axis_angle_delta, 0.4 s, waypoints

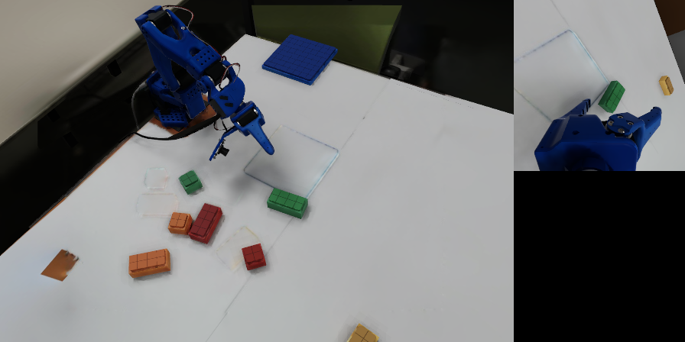R 248 -22 70, 67 -4 -74, 62 -52 59, 80. Camera 561 -362 626, -44 42 -80, 78 61 -11

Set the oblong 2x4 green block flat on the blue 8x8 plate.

position: 3.9 -2.2 -1.0; rotation: 0.52 0.45 -0.72 25.1; gripper: 5.6
